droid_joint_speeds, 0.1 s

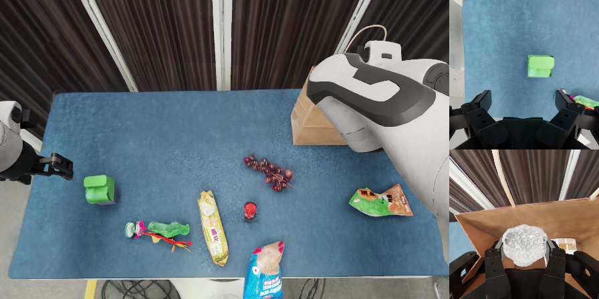R joints -10 11 9 -129 47 170 -88, 647 -279 214, 55 15 -82, 1 -99 -17, 48. L joints -5 -21 24 -147 11 127 -42, 390 386 240, 0 0 -100, 13 -99 0, 85. Camera 206 -22 857, 38 3 -92, 2 -100 -2

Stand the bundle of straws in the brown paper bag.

[-0.04, -0.01, 0.04, -0.01, 0.04, 0.00, -0.03, 0.91, 0.00, 0.00, 0.00, 0.00, 0.00, 0.00, 0.00, 0.01]
